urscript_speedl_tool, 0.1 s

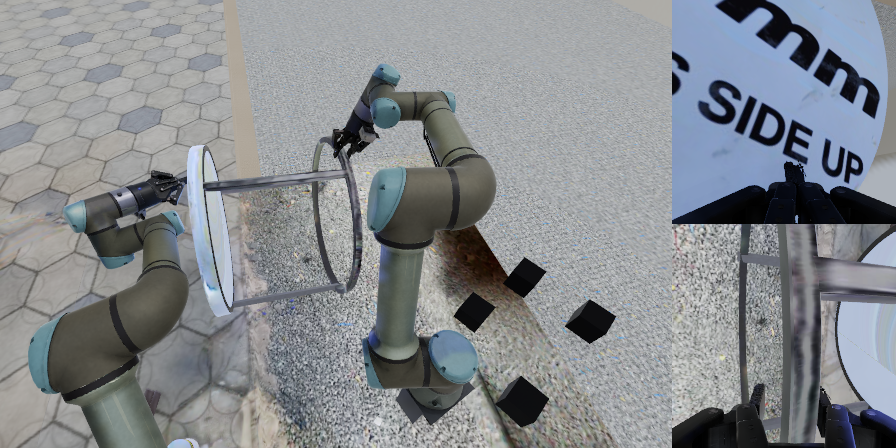R 19 746 915, -41 91 -1, -88 -40 -25, 42. L -472 735 781, 61 26 75, -66 -36 66, 1. Camera 1321, 0 77 63, 100 0 0

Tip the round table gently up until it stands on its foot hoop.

speedl(in_tool([0.009, -0.002, 0.000, 0.00, 0.00, 0.00]), a=5) # right
rq_move(134) # right
speedl(in_tool([-0.001, -0.007, -0.007, 0.00, 0.00, 0.00]), a=5) # left
rq_move(254) # left
